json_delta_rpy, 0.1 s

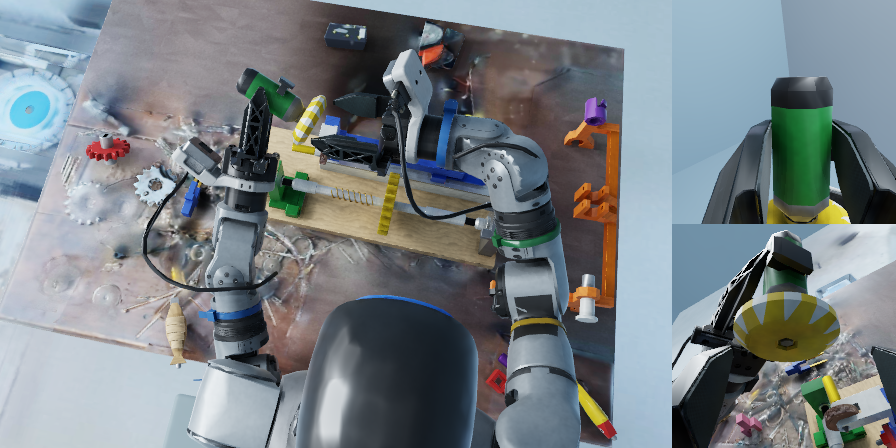R 325 107 218, 7 98 -17, 88 -14 -45, 78. L 332 189 236, 85 -3 53, -53 -12 84, 31. Camera -1 41 859, 31 6 -95, 19 -98 0

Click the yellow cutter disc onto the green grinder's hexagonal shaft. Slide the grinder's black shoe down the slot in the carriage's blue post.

{"right": {"position": {"x": -0.5, "y": -7.8, "z": -1.6}, "rotation": {"roll": -2.7, "pitch": -2.4, "yaw": -0.9}}, "left": {"grip": 0.19}}
